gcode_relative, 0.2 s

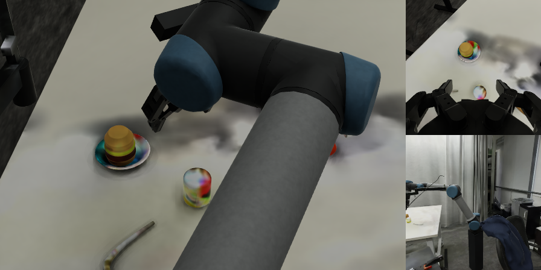R 689 -331 970, 34 21 -92, 33 -94 -10, 85. Camera 15 -147 1561, 71 -23 -67, -31 -95 0

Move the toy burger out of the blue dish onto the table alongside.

G91 G1 X37.3 Y35.2 Z-27.5 A-3.0 B-0.6 C3.1 S84.9
